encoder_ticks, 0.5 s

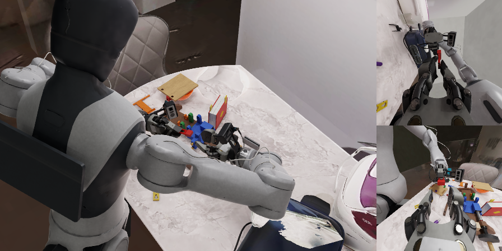R joints -21 -23 -10 -85 -70 -46 -69, 328 -171 225, -4 100 7, 100 3 3, 39. L joints 27 -58 12 -86 -59 -42 -24, 325 -88 223, 2 -99 17, -4 17 98, 4. Camera -613 -669 1398, 60 35 -72, 50 -87 0
1805,1789,1932,1082,1247,1525,1264,39,2355,1389,2182,1068,1371,1565,1780,4

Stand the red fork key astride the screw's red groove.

1821,1781,1910,1066,1270,1539,1283,40,2388,1394,2137,1068,1390,1587,1762,0
